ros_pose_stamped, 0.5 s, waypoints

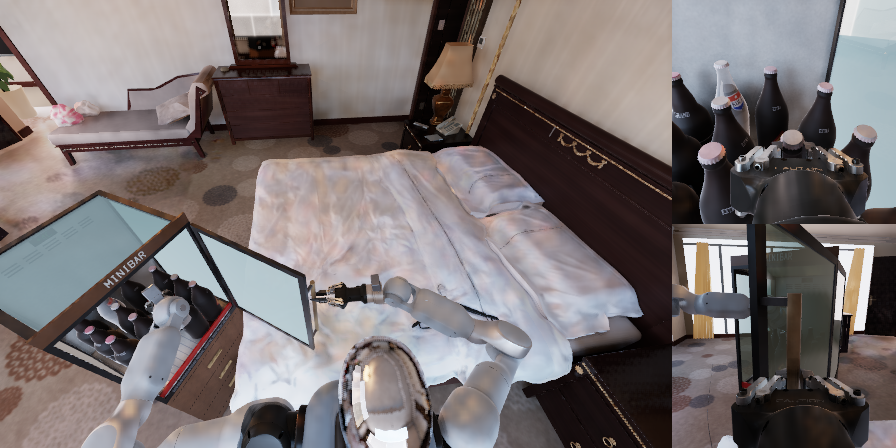R 388 152 419, -2 99 -14, 100 2 0, 17. L 441 797 304, 48 68 -55, 82 -57 1, 24. Camera -68 73 1261, 70 0 -72, 1 -100 1
right_pose: {position: {x: 0.3877, y: 0.1516, z: 0.4194}, orientation: {x: -0.528, y: -0.540, z: -0.459, w: 0.468}}
right_gripper: {position: 0.0172}
left_pose: {position: {x: 0.4409, y: 0.7968, z: 0.3039}, orientation: {x: -0.780, y: -0.409, z: -0.421, w: 0.217}}
left_gripper: {position: 0.0243}

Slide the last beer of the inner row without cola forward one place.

right_pose: {position: {x: 0.3915, y: 0.1494, z: 0.4204}, orientation: {x: -0.530, y: -0.538, z: -0.462, w: 0.465}}
right_gripper: {position: 0.0000}
left_pose: {position: {x: 0.4445, y: 0.8000, z: 0.3033}, orientation: {x: -0.784, y: -0.405, z: -0.418, w: 0.216}}
left_gripper: {position: 0.0561}
